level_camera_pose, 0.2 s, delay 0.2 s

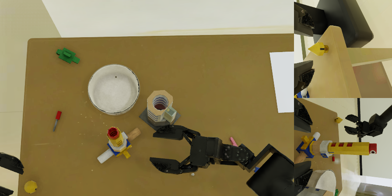R 17 1039 145, -95 26 14, 14 -1 99, 59. L -384 1097 51, 65 70 -28, 40 0 92, 51. Camera 1156, 0 96 27, 100 0 0
R504760286405526514514499599059 L404774263565570472540500592051

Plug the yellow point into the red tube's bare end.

L408778262565571472539500592051
